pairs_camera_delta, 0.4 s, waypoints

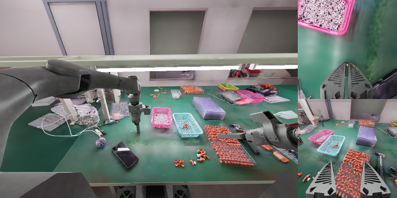R 449 191 564, -18 27 95, 97 -13 22, 118. L -77 235 744, 3 88 47, 18 46 -87, 7. Base. Camera 570, -1 -88 -47

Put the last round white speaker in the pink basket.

R: rotation rx=-0.1 ry=+0.0 rz=+0.0 | L: position x=+55 y=-83 z=-6 rotation rx=+6.5 ry=-2.1 rz=-8.3 grip=-4 | base forward=+0 left=+0 turn_left=+0.0
